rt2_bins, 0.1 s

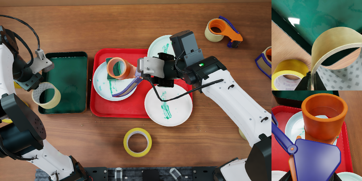R 330 10 194, 21 69 -69, 96 -2 27, 37. L 306 402 142, -9 1 -100, -62 -78 5, 5. Camera 27 36 890, 33 1 -94, 0 -100 -2

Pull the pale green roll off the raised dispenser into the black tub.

0 128 128 128 128 128 128 255 130 128 122 128 128 128 255
